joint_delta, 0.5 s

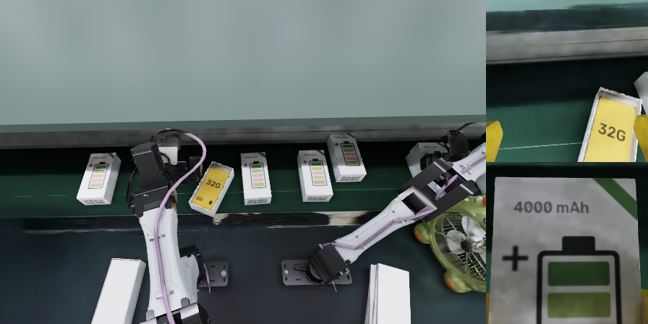R joints -62 144 134 -62 -26 -59, 324 -637 90, 52 -4 -85, 0 -100 5, 91. L joints 17 47 43 -34 16 11, 273 218 217, 80 -4 -59, -4 -100 2, 94. Camera -138 28 849, 54 0 -84, -2 -100 -1

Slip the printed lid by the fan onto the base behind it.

R501513510487508498460 L500500500500500500501
